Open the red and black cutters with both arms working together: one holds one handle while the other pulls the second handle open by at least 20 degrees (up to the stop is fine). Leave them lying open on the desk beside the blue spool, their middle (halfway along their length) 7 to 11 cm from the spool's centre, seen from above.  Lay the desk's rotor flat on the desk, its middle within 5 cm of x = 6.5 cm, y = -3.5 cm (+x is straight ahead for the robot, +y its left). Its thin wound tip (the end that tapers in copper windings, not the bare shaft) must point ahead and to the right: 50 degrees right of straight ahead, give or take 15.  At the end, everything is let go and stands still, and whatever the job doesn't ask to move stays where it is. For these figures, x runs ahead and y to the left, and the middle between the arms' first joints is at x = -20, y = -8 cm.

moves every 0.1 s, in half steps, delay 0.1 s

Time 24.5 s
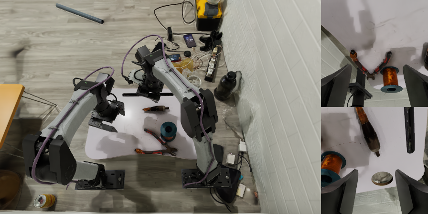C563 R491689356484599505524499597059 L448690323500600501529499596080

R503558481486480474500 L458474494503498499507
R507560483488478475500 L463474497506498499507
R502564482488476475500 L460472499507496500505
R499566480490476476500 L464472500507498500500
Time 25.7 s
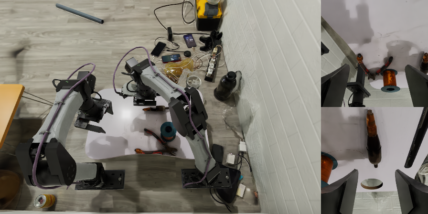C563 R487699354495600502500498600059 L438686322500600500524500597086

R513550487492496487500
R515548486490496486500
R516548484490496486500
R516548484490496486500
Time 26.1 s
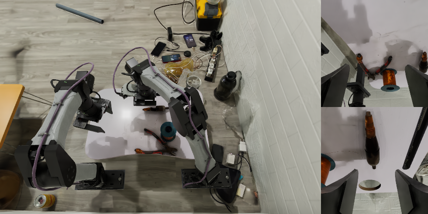C563 R487699355494600502499498600059 L437685322500600501524499597086

R513542485491498489500
R507528490494498491500
R502510497
hold
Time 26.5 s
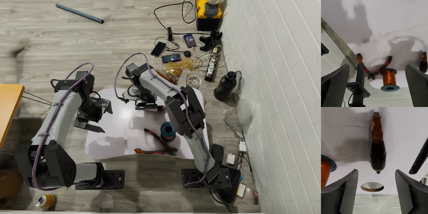C563 R489705353500600498497502600059 L437685322500600501524499597086

hold
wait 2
R509508501
R519516503499496502500
R525530502
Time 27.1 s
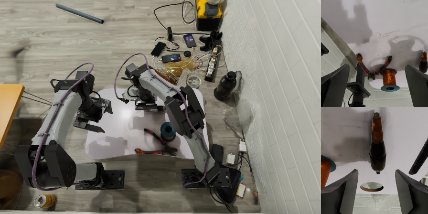C563 R489706353501600498497502600059 L437685322500600501524499597086

R523530506502494504500
R515516513504498505500
R506508516507500507500
R499504516507500507500
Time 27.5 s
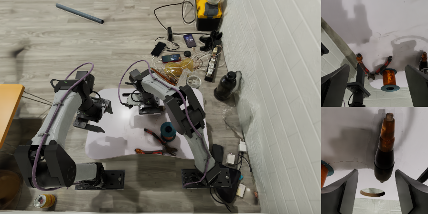C563 R492713351503600495493505600059 L437685322500600501524499597086

R502508511506502506500
R503504509504502505500
R503504509504502505492
R504506508502502504492
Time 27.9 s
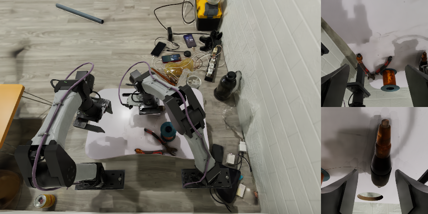C563 R492715352502600497492503600057 L437685322500600501524499597086

R506510506502502504495
R506512506
R506508506
R506504506
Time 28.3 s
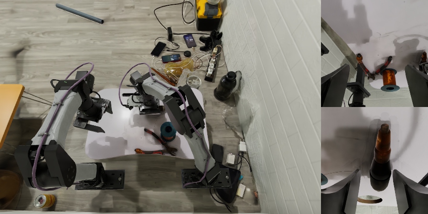C563 R492717352501600498492502600051 L437685322500600501524499597086

R506500506
R507500504
R508500503
R508500503
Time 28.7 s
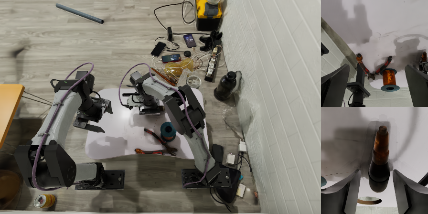C563 R491717352500600498492502600051 L437685322500600501524499597086

R506500502
hold
hold
hold
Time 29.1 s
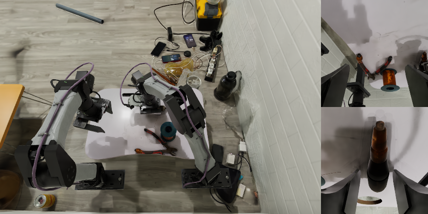C563 R493718353501600498493502600051 L437685322500600501524499597086

hold
R498498499500502500460
R500498500500502500460
R500498500500502500466
R499498497500500500470
